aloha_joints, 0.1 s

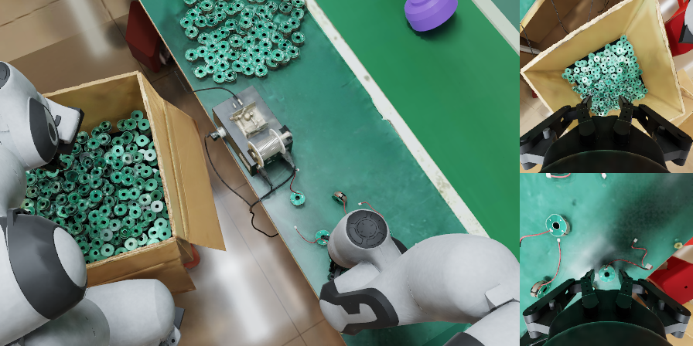R joints 32 6 8 -167 -6 173 95, 254 -89 26, 1 0 -100, -100 9 -1, 50. L joints 25 -12 13 -155 4 143 77, 318 555 155, 0 0 -100, -100 -4 0, 55. Camera 31 42 1192, 31 8 -95, 24 -97 0
[0.443, -0.205, 0.226, -2.697, 0.071, 2.491, 1.351, 0.64, 0.551, 0.106, 0.138, -2.907, -0.103, 3.018, 1.659, 0.59]

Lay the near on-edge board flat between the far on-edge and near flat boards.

[0.443, -0.205, 0.226, -2.697, 0.071, 2.491, 1.351, 0.65, 0.524, 0.070, 0.178, -2.908, -0.046, 2.974, 1.616, 0.59]
